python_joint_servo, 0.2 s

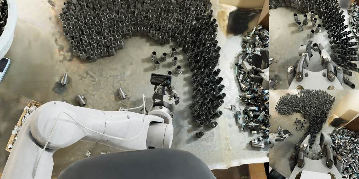R joints 69 -64 -122 -112 29 -24 -43, 472 -390 245, 80 34 -50, 40 -92 0, 31. L joints -3 -101 36 -83 -75 41 45, 453 -157 74, 77 -32 -55, -26 -95 20, 19. Camera 181 -8 935, 31 -2 -95, -6 -100 0
right.servo_j([1.210, -1.121, -2.133, -1.955, 0.514, -0.421, -0.742])
right.gripper.move(0.031)
left.servo_j([-0.052, -1.761, 0.631, -1.440, -1.302, 0.721, 0.792])
left.gripper.move(0.019)

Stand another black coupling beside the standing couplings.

left.servo_j([-0.081, -1.853, 0.738, -1.336, -1.182, 0.688, 0.699])
left.gripper.move(0.000)
